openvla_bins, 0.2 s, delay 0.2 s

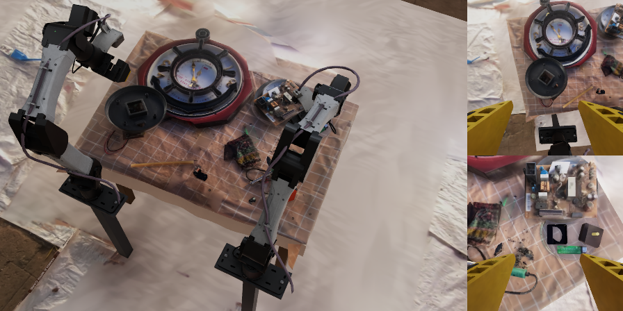R 230 -110 1458, -26 13 96, 81 -51 29, 93. L -361 -257 1315, 23 12 97, 86 44 -26, 93. Camera 1281, 0 -54 -84

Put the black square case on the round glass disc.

126 134 110 126 127 129 255 128 128 128 128 128 128 255
